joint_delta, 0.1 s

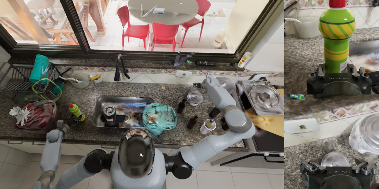R joints -106 -45 47 82 150 -34 22, 633 -480 236, 51 -14 -85, -26 -97 0, 101. L joints 128 -38 -79 -99 -54 15 28, 414 556 85, 85 -16 -50, -18 -98 0, 59. Camera -121 -31 1287, 53 3 -85, 5 -100 -1

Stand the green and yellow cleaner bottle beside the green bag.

R500500500500500500500501 L504497490493499507502482
